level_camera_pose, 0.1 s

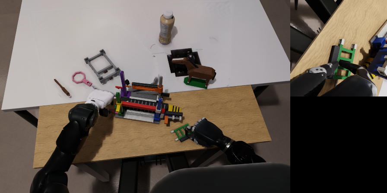R 164 855 254, -56 81 15, -56 -51 65, 0, tips 0 102 167, -1 129 175, -14 100 120, -32 100 120, -50 102 118. L -137 818 355, 18 98 -3, 16 0 99, 26, tips -1 100 164, -5 143 174, 7 102 116, 26 106 115, 44 111 111. Camera 872, 0 90 45, 100 0 0
R541714313444581515444449565000t500500500i500500500m500500500r500500500l500500500 L466704339518598497516500599026t500500500i500500500m500500500r500500500l500500500

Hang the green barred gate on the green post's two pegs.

R544715314446583515444451566000 L466704339518598497516500599032
